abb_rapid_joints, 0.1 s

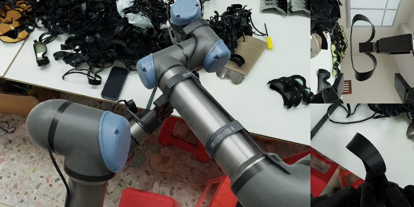R joints -58 -111 -83 -77 77 2, 634 -136 220, 11 -19 -98, 48 -85 22, 13. L joints -102 -138 -118 86 60 -96, 545 -90 211, 72 -67 14, -10 10 99, 73. Camera 74 -30 997, 48 2 -88, 6 -100 1
T_ROB_R: MoveAbsJ [-57.8,-110.6,-82.6,-77.1,77.3,1.6], vmax, fine, tool0;
T_ROB_R: g_MoveTo 12.8;
T_ROB_L: MoveAbsJ [-102.4,-138.1,-118.5,85.7,59.9,-95.7], vmax, fine, tool0;
T_ROB_L: g_MoveTo 73.3;

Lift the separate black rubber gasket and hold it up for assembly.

T_ROB_R: g_MoveTo 0.0;
T_ROB_L: MoveAbsJ [-103.7,-138.6,-116.2,83.4,61.5,-95.4], vmax, fine, tool0;
T_ROB_L: g_MoveTo 73.1;
